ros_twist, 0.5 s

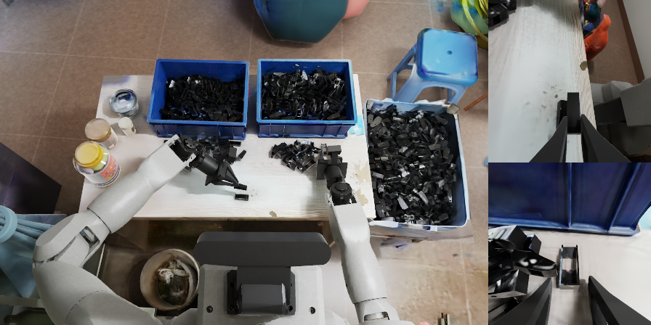R 603 -252 14, 86 6 -50, 7 -100 0, 35. L 474 68 93, -32 -74 -59, -91 7 40, 13. Camera 59 13 1268, 38 2 -92, 1 -100 -2

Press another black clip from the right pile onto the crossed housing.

right_twist: {linear: {x: 0.010, y: -0.003, z: 0.001}, angular: {x: 0.00, y: -0.02, z: 0.00}}
right_gripper: {position: 0.036}
left_twist: {linear: {x: 0.000, y: 0.000, z: 0.000}, angular: {x: 0.00, y: 0.00, z: 0.00}}
left_gripper: {position: 0.000}
